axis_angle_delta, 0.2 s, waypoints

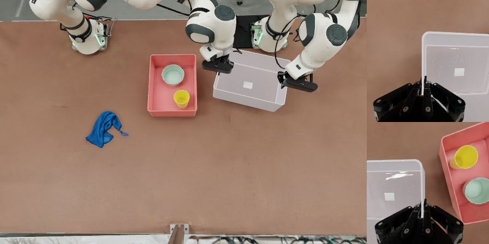R 270 196 146, 5 6 -100, -27 -96 -8, 7. L 351 496 155, -1 -6 -100, -27 -96 6, 7. Camera 834 43 1081, -32 -2 -95, 0 100 -2

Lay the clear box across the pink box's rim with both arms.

right position: 0.0 -5.0 4.0; rotation: 0.96 0.26 0.12 4.5; gripper: 0.0
left position: -1.0 -5.0 4.0; rotation: 0.98 -0.16 0.14 3.5; gripper: 0.0
